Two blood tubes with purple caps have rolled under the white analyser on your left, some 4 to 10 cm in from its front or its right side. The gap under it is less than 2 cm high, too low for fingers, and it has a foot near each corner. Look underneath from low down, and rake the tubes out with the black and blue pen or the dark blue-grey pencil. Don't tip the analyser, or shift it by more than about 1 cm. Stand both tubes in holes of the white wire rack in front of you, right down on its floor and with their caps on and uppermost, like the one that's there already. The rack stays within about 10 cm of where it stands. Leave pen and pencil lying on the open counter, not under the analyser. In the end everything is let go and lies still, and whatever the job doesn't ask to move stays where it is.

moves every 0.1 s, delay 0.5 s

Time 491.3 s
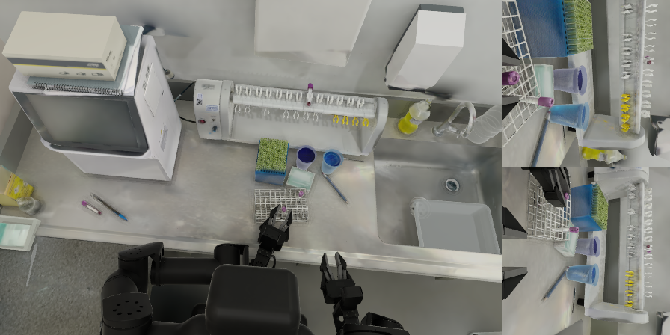C566 R562762298493527596600501507030e631701225 L530771335541519589591500458030e422747280

L467492493491492500500
L467495497491493500500
L464498503491492501500
L462497505491492501500e479496482
L475498504494495501500e487501480
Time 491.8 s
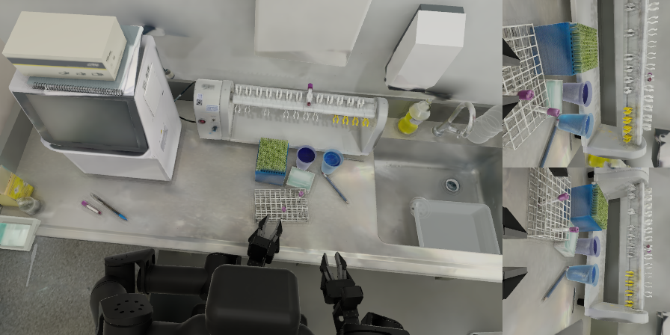C566 R562762298493527596600501507030e631701225 L519765325534530589594498466030e414746275

L474500503494494500500
L468501503491493501500
L461498506491492501500
L473496506495494500500e487495488
L473498505495494501500e488496486
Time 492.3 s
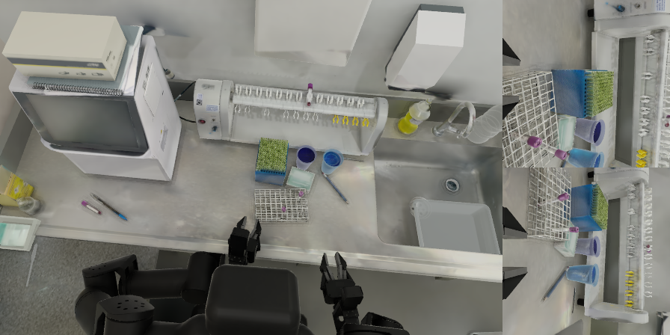C566 R562762298493527596600501507030e631701225 L502763324522544587597494478030e404744269

L468501502491493501500
L462499505491492501500
L473497506495494500500
L473497506495494501500
L467499504492493501500e485485494
